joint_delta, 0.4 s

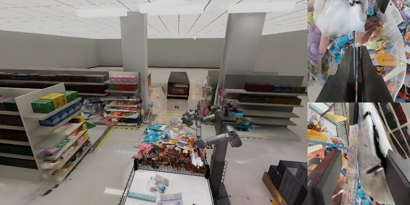R joints 147 -84 -102 -103 48 82 -64, 548 -60 587, 64 71 -28, 56 -19 81, 32. L joints -148 -96 143 -108 -29 92 30, 556 -2 589, 53 -58 -62, -73 7 -68, 1. Camera 668 1935 1596, 14 -93 -34, -99 -15 0

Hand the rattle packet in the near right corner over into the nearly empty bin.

R514492516497498527501495 L500500500500500500500499
